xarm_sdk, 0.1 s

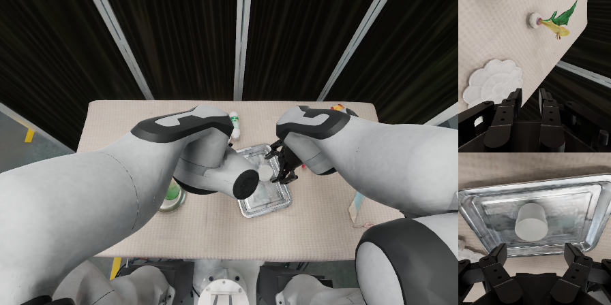R 397 -135 95, -11 48 -87, -98 -22 0, 75. L 449 108 182, 60 44 -67, 32 64 70, 24. Camera 117 -1 893, 39 1 -92, 5 -100 1
right.set_servo_cartesian([397.0, -135.5, 95.1, 179.9, 29.7, -77.3])
right.set_gripper_position(750)
left.set_servo_cartesian([449.4, 108.4, 181.7, 133.5, 14.1, 138.9])
left.set_gripper_position(239)

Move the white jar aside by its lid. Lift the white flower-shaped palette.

right.set_servo_cartesian([402.0, -135.9, 90.3, 180.1, 29.5, -77.0])
right.set_gripper_position(752)
left.set_servo_cartesian([456.1, 84.5, 101.5, 129.0, 5.7, 119.2])
left.set_gripper_position(243)
